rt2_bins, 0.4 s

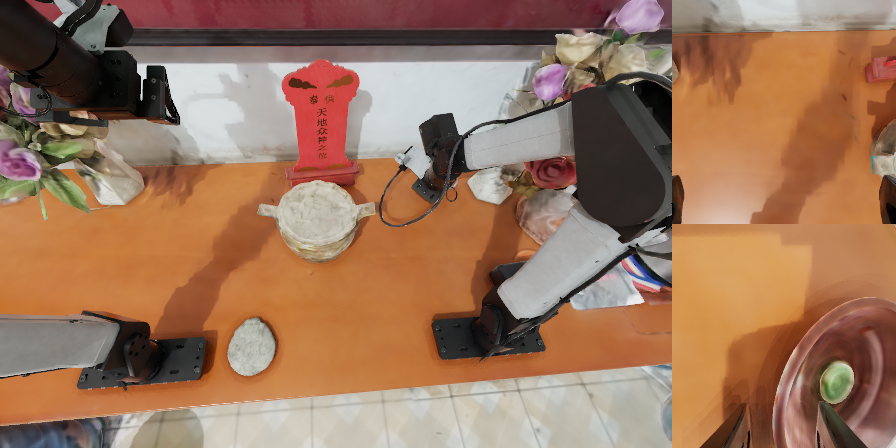R 365 -296 28, 45 -22 -86, 55 -69 47, 34. L 273 247 317, 47 -2 -88, -2 -100 1, 98. Camera -80 -1 566, 54 -6 -84, -7 -100 3

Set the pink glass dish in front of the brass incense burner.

0 128 128 127 128 128 127 215 128 128 128 128 128 128 0
